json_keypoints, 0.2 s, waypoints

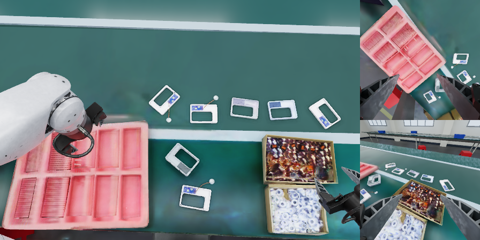R 259 -397 196, 77 31 -55, 38 -92 1, 82. L 326 252 250, -1 0 -100, 79 -61 -1, 82. Camera 100 6 1084, 32 1 -95, 3 -100 0
{"right": {"points": [166.2, -434.7, 261.9, 239.3, -350.0, 194.9, 278.5, -444.3, 196.4]}, "left": {"points": [327.4, 251.8, 369.9, 366.3, 220.6, 249.4, 285.7, 283.1, 250.4]}}

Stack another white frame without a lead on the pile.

{"left": {"points": [329.1, 297.7, 402.4, 369.6, 266.1, 282.4, 287.9, 328.2, 282.4]}}
